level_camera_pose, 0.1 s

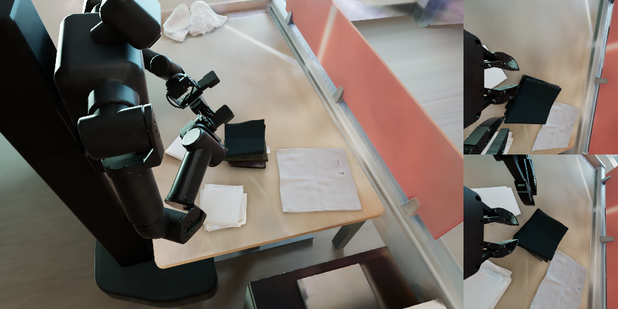R -38 982 762, 32 86 40, 58 16 -80, 39. L -64 979 894, 49 86 15, 40 -6 -92, 39. Camera 1122, 0 81 59, 100 0 0
R490745440532586540558516420039 L484745473549586515540494408039

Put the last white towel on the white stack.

R482748441527587541568513428044 L467748469543588520554493416044
